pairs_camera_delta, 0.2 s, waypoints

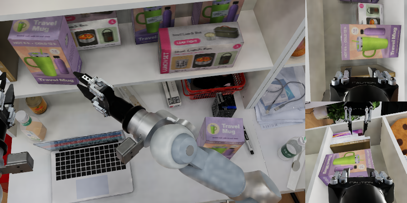R -184 -52 753, -78 -51 37, 1 -60 -80, 47. L -359 -49 748, -8 -81 59, 0 59 81, 46. Camera 1172, 0 -44 -90

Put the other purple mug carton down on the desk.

R: position x=-20 y=-7 z=-4 rotation rx=+0.5 ry=-0.6 rz=-1.2 grip=-1 | L: position x=-24 y=-5 z=-7 rotation rx=+0.0 ry=-1.5 rz=-1.9 grip=-1
